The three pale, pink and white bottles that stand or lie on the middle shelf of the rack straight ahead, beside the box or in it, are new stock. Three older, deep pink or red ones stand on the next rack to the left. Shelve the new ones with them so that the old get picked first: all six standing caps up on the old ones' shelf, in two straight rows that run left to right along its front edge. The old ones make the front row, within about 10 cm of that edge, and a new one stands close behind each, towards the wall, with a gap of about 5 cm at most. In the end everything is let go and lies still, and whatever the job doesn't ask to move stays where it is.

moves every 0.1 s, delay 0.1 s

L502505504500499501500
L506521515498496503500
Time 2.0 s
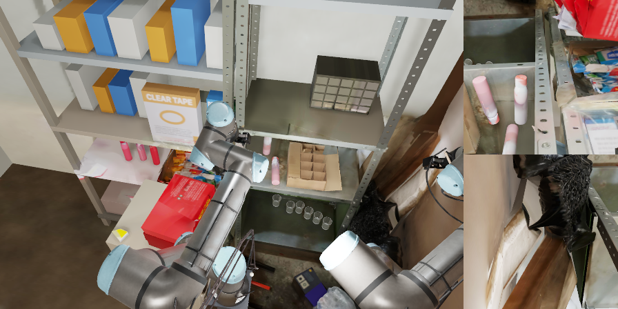C547 R680720437510587548402500520088 L499718468511586549402501519087

L513545530497493508500
L522573546496488513500
L530600557497485518500
L525585547498487516500
L530600547500486519500
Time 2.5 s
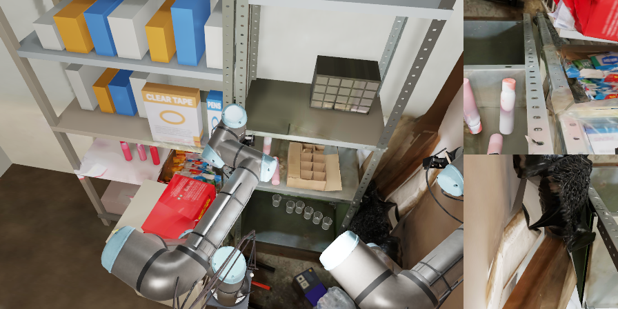C547 R680720437510587548402500520088 L503733478499588547401493511087

L532611543504485523500
L526591533505488519500
L528601529509488522500
L528604522515490524500
L529608517520491526500
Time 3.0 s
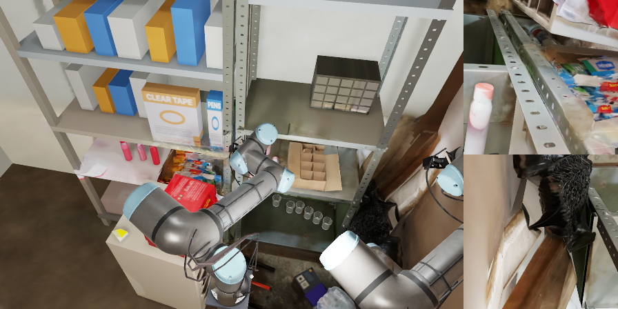C547 R680720437510587548402500520088 L512763490474584547404472497087

L528603510525494526500
L524590504528498523500
L520572499528502520500
L516554496525504515500
L512536495519505511500
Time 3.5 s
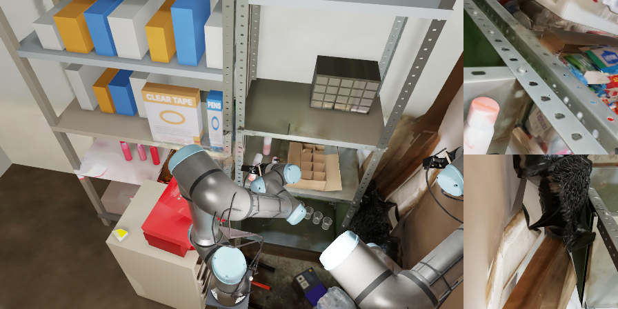C547 R680720437510587548402500520088 L519792494451562562415451482087

L508522496513504507500
L504512498508502504500
L502506499504501502500
L501503500
hold
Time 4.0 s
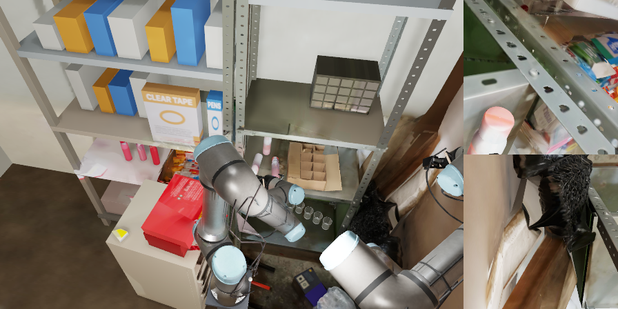C547 R680720437510587548402500520088 L522799493449549571418447478087

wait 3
L506499506501499498500
L522496522503497492500
L543492547506495484500
L562488577509492476500
L573485604513490469500
